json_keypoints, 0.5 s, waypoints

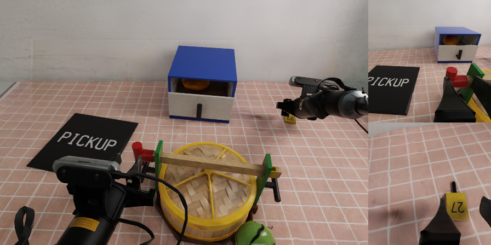R 587 -346 45, 69 -16 -71, -24 -97 -1, 52. L 274 134 175, 97 -16 -16, -16 -99 0, 35. Camera 15 33 510, 74 -1 -67, -1 -100 1
{"right": {"points": [503.9, -326.7, 130.1, 595.3, -311.3, 45.9, 578.2, -380.7, 45.1]}, "left": {"points": [156.8, 153.4, 194.0, 269.3, 107.1, 174.9, 278.2, 161.8, 174.7]}}

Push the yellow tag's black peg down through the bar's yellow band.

{"right": {"points": [514.8, -329.6, 100.6, 604.3, -315.8, 14.3, 586.6, -384.6, 14.1]}, "left": {"points": [157.4, 153.5, 195.0, 269.6, 107.1, 174.1, 278.6, 162.1, 174.5]}}
